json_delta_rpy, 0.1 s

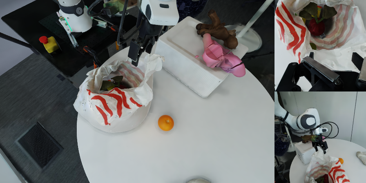R 524 -59 250, -5 -20 -98, -12 97 -19, 88. Camera 723 -310 614, -30 34 -89, 75 66 0

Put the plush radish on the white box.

{"arm": {"position": {"x": -1.5, "y": -3.0, "z": -1.9}, "rotation": {"roll": -0.1, "pitch": -0.1, "yaw": 0.4}}}
